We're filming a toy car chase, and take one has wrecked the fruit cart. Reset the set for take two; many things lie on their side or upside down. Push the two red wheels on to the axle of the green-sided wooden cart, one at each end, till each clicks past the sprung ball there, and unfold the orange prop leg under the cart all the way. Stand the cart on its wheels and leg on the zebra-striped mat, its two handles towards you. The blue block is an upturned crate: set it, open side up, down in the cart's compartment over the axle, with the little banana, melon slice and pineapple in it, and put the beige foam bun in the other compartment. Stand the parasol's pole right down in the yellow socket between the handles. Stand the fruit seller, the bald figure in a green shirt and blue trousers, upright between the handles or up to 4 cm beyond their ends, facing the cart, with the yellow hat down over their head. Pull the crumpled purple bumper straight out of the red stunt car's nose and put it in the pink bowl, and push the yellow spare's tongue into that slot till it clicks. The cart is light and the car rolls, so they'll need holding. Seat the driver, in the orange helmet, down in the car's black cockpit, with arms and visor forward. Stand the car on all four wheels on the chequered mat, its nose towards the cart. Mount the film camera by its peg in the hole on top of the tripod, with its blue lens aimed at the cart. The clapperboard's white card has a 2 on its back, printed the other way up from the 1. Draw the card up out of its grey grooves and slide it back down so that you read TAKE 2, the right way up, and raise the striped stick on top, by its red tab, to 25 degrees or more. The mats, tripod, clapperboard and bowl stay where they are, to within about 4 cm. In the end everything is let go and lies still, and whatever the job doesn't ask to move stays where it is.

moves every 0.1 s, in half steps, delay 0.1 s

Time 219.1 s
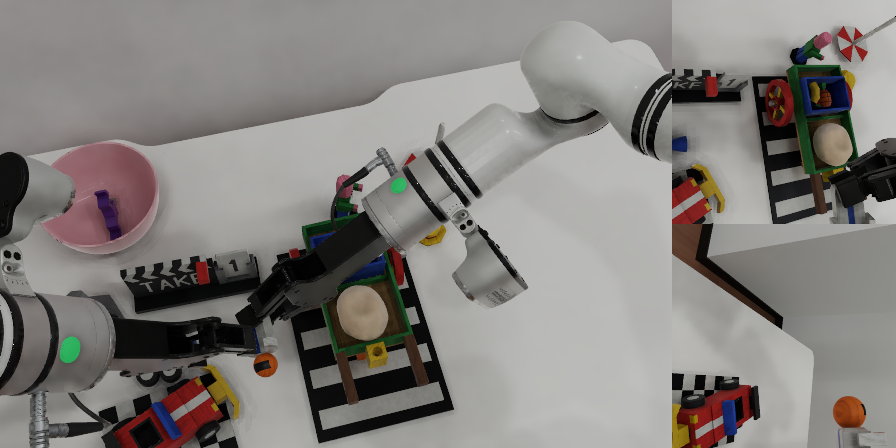C563 R480645301421544457463411475015e577585301 L477636291546586524588452503043e409580231

R500506498490514498490 L494518490519526507500
R504512499484522498490 L495518488519526507500
R504514501480528497490 L492518490518526509500
R507514498478530499490 L494516490517522508500
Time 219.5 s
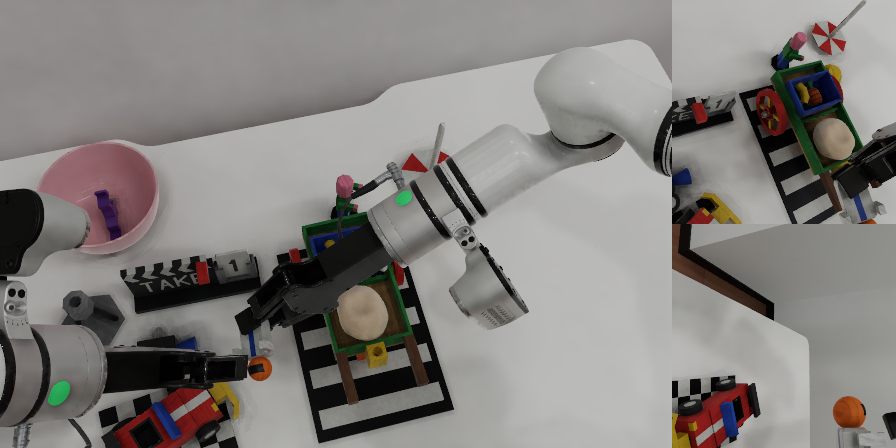C563 R480647301417542463459410487015e583587300 L475639290545585527589459479043e408582225

R505512497478530499490 L496516491515520508500
R507514496477530501490 L498514491511516505500
R505514497477530501490 L498510493509512504500
R507516498473530502490 L499506496504506501500
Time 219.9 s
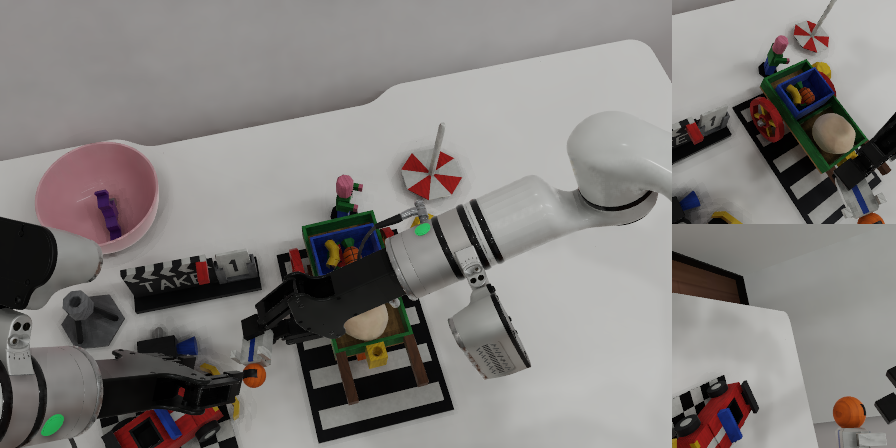C563 R481649300411538475459410510015e593591296 L474641288545584530587467463043e408584221

R505514497475528502490 L502504499
R503516497474528504490 L502502500
R501514494472528505490
R503514497472530505490
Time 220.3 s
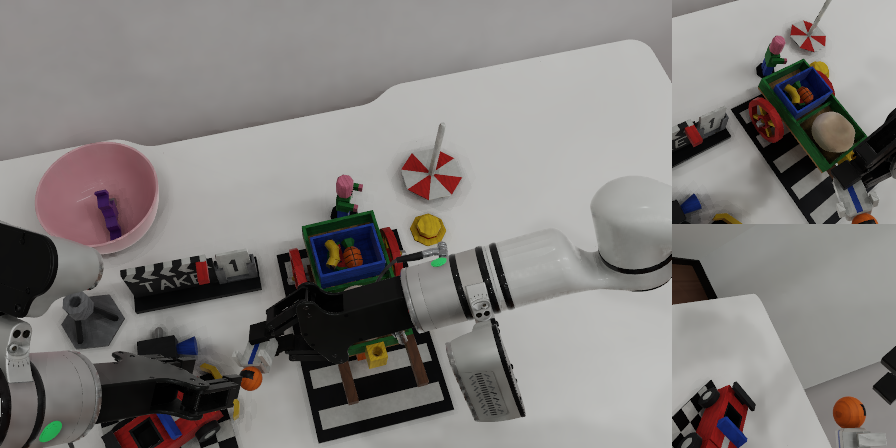C563 R482653299406532489466414538015e600598288 L473642288545584530586467462043e408584219

R502512499473528508490
R502512499473526510490
R502512499471528509490
R502512499471528509490
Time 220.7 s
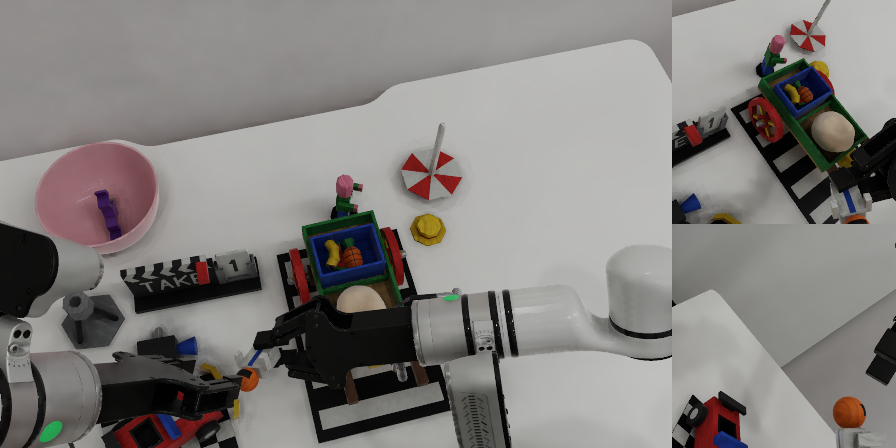C563 R482656298404526502480422559015e603606278 L474642288545584530586467461043e408584219

R502512499472526512490
R504512501472526512490
R504514501472526514490
R502514500474524514490
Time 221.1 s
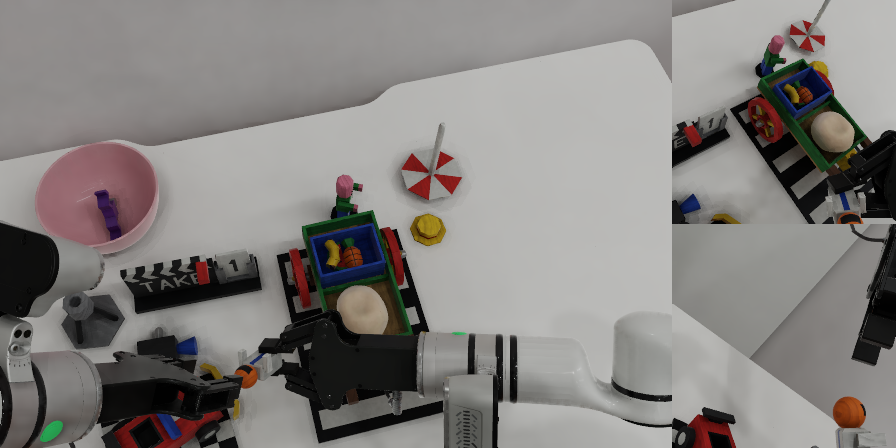C563 R483658298403520513495432573015e604613268 L474642288545584530586467461043e408584220

R504514501474522514490
R504508501483514510490
R504510501483514510490
R503510503479518511490
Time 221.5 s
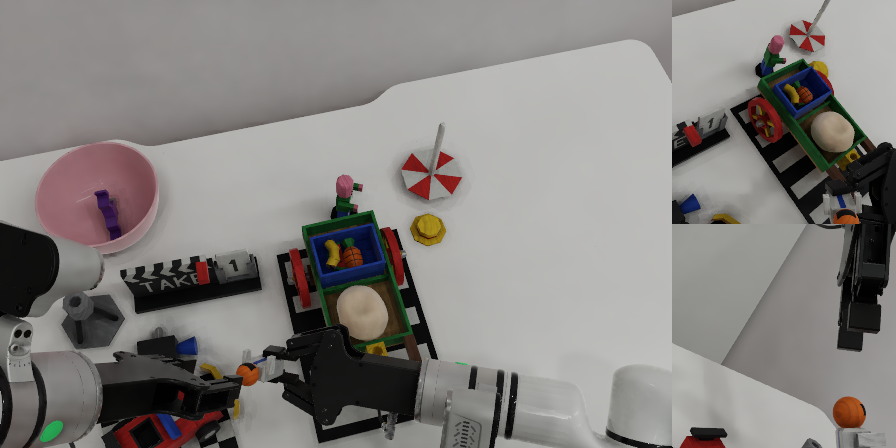C563 R483660297404515522510444582015e601617258 L474642288545584530586467461043e408584220

R504510501481516512490
R504506501487512509490
R503506503493508504490
hold
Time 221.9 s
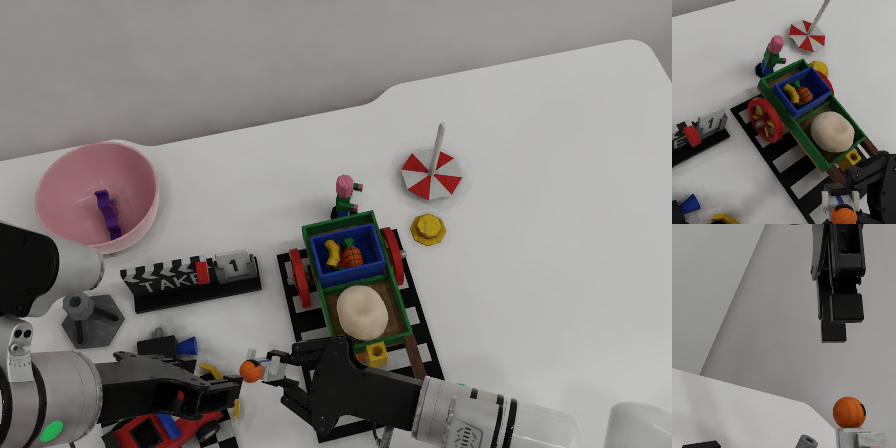C563 R483662297405511530522455586015e598620251 L474642288545584530586467461043e408584220

R501500504
R501500504
R501500502
hold
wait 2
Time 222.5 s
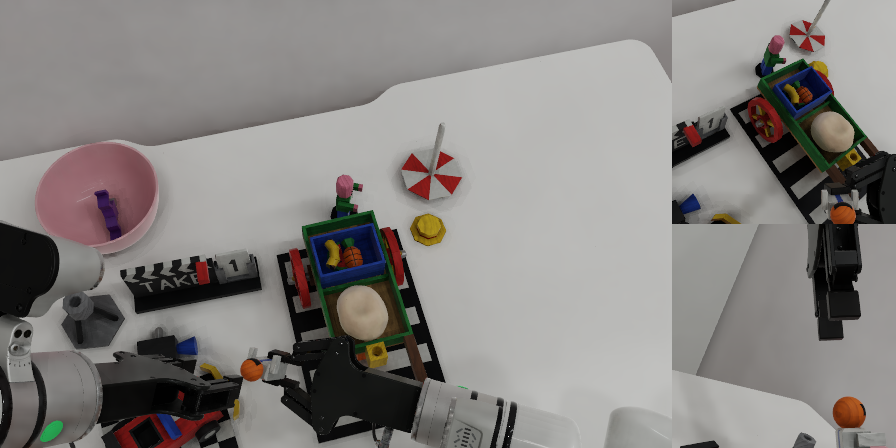C563 R484662297405511531523455587015e598620251 L474642288545584530586467461043e408585220

hold
L510516509
L520532517
L525538523
L523536522
L519530517
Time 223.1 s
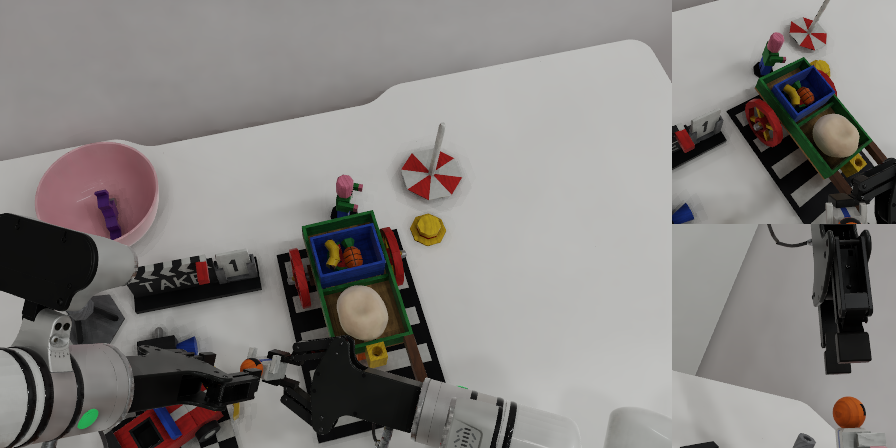C563 R483662297405511531523455587015e598620251 L477648291545584530586467461043e411588223

L516524512
L512520509
L510516509
L507514506
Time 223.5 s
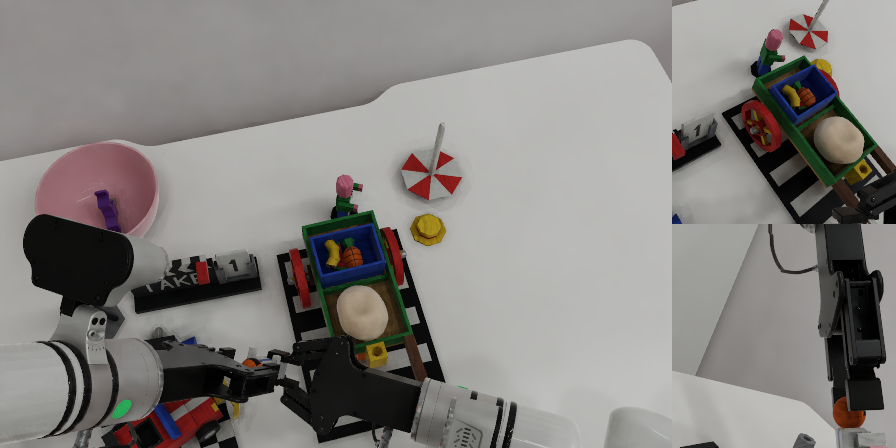C563 R483662297405511531523455587015e598620251 L481653294546584530586467461043e413592226

L503510505
L503510503
L505510505
L507512506
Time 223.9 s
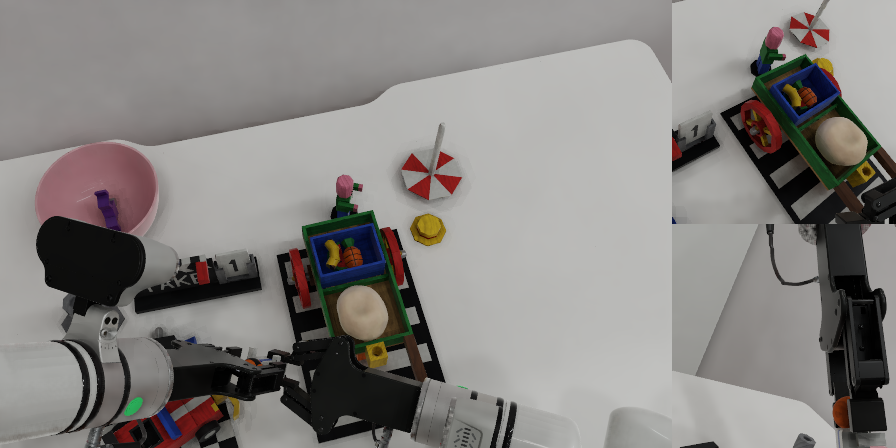C563 R483662297405511531523455587015e598620251 L482655294546584530586467461043e414593226

L505510505
L501506502
hold
hold
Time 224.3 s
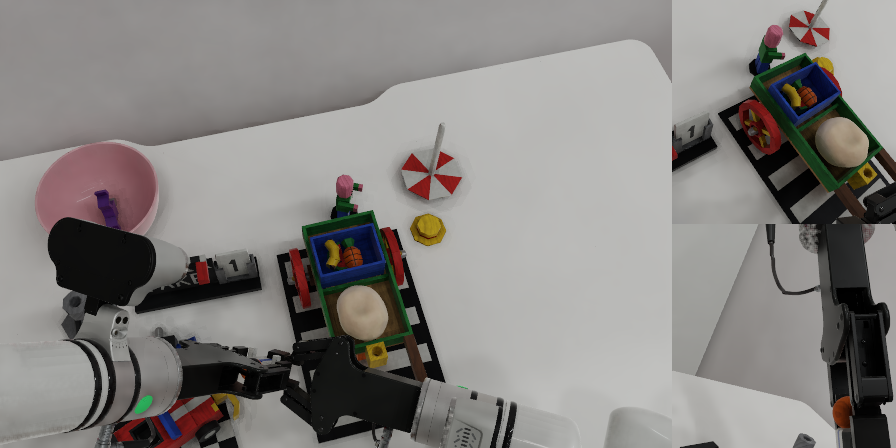C563 R483662297405511531523455587015e598620251 L482657295546584530586467461043e415594227

hold
L500500500502500500460
L500500500502500500460
L499500498500500500469
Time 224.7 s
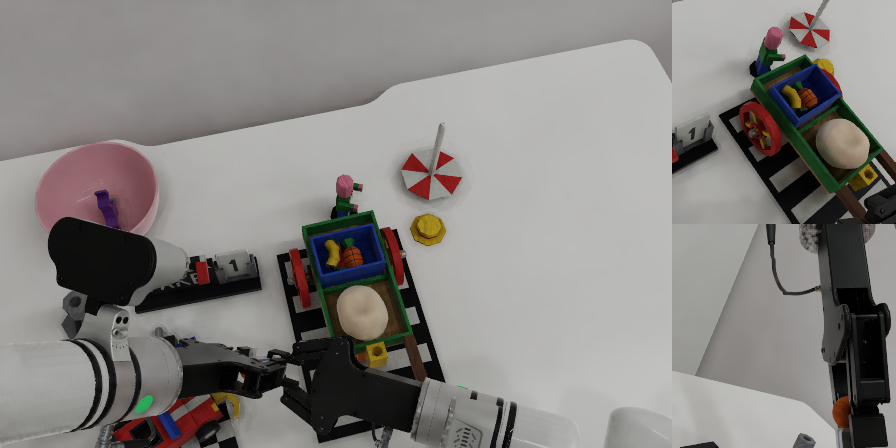C563 R483662297405511531523455586015e598620251 L482657295545584530586467461031e415594227

L499500498500500500469
L499500498500500500469
L499500498
hold
L500502500
hold
R501500502500500500514
R501500502500500500513
R500500500500500500511
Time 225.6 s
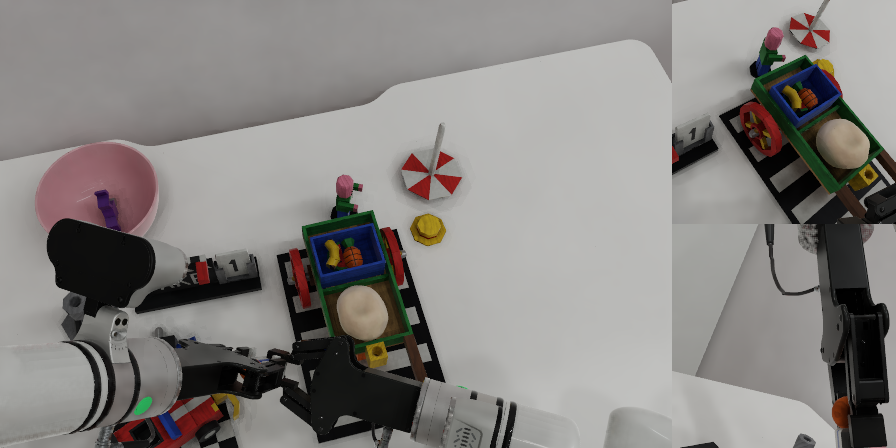C563 R483662297405511531523455587021e598620251 L482657295545584531586468461031e415594226

hold
hold
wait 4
R522498493
R546496487
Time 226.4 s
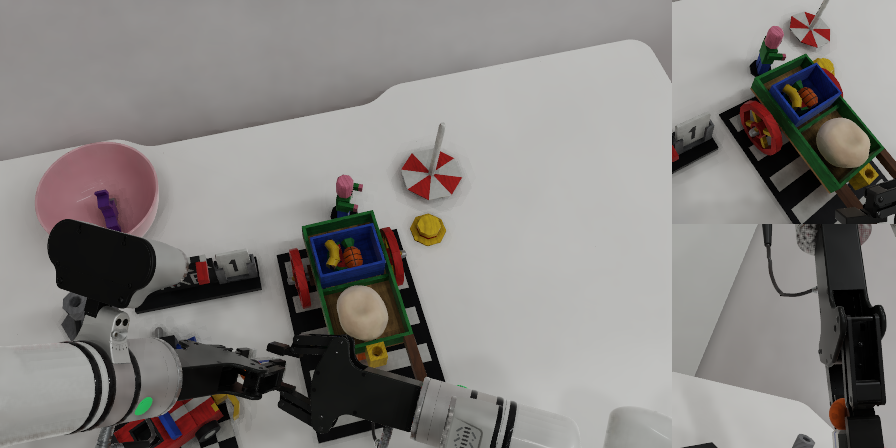C563 R484662297405511531523455587027e599620250 L482657295545584530586467461031e415595226

R555500485
R547500485
R538502489
R531500491
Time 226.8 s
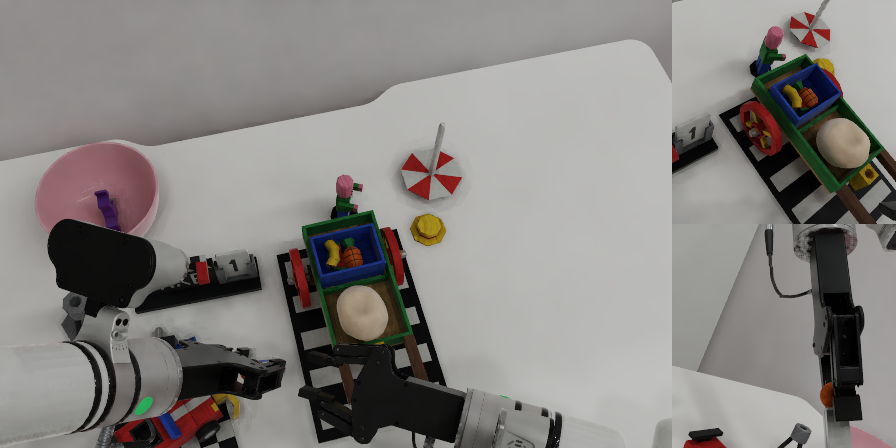C563 R494662295406511531523455586027e605617248 L482657295545584531586467461031e415595226

R522500493
R518500494
R515500496
R515502496
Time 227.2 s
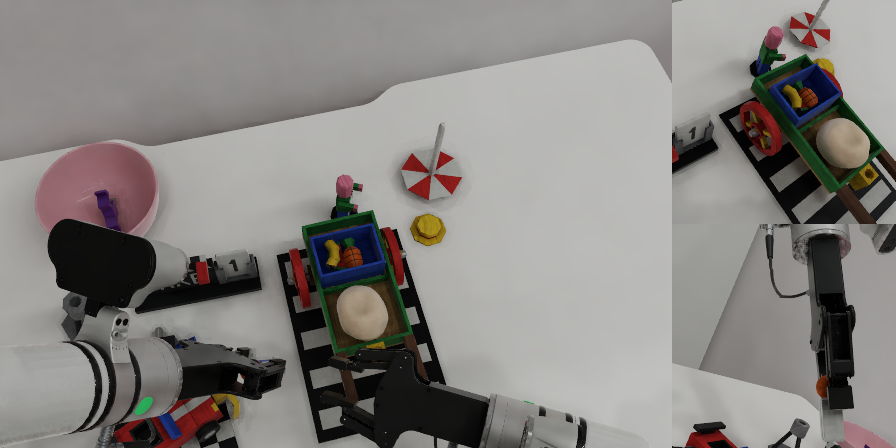C563 R498662294405511531523455586027e608616247 L482657295545584531586467461031e415595226

R515504496
R515504496
R513504497
R509502498
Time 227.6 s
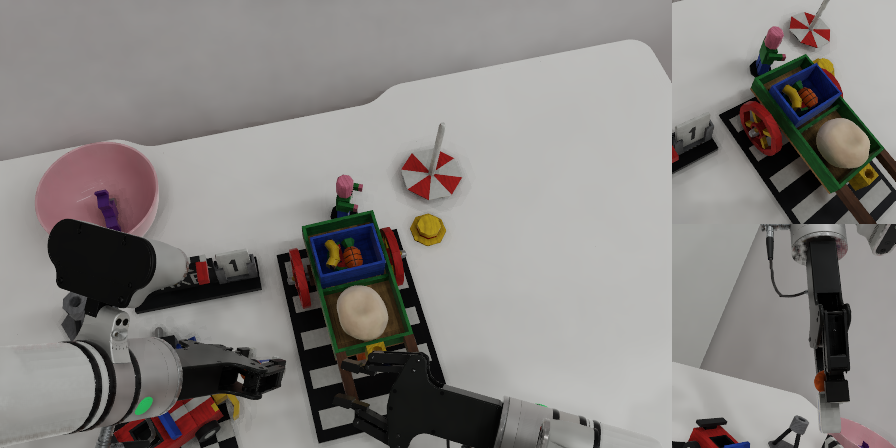C563 R501662293405511531523455586027e610615246 L482657295545584531586467461031e415595226

R502502499
hold
hold
hold
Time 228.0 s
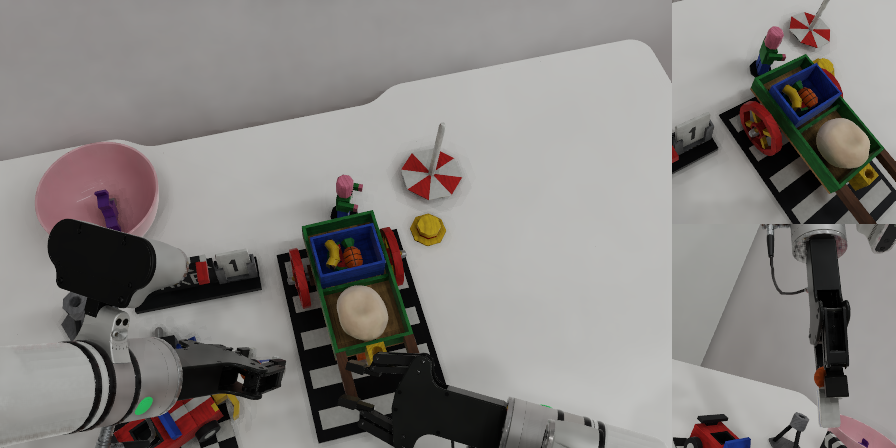C563 R502663293405511531523455586027e610615246 L482657295545584531586467461031e415594227

hold
L487508495500506508490
L473518491498510516490
L456528487496516524490
L448534485495522528490
L442538486495524530490
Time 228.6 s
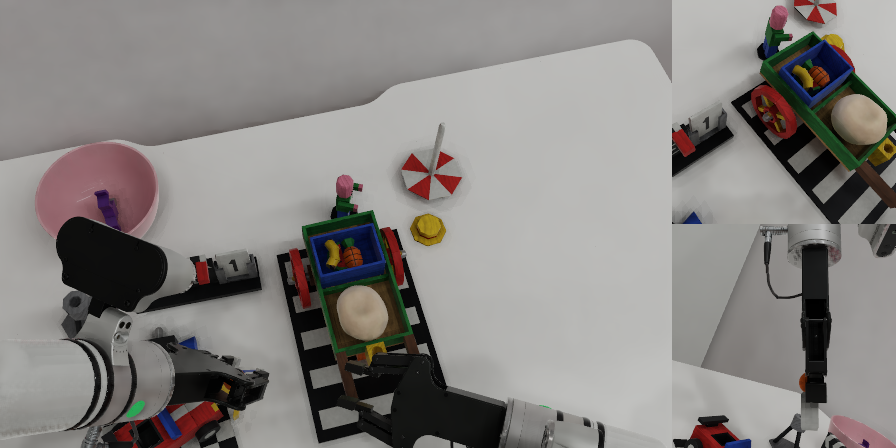C563 R502663293405511531523455586027e610615246 L475662293536590524585479451031e414591230

L440538485493524529490
L440534483491524529490
L440530483491526529490
L442524486491526529490
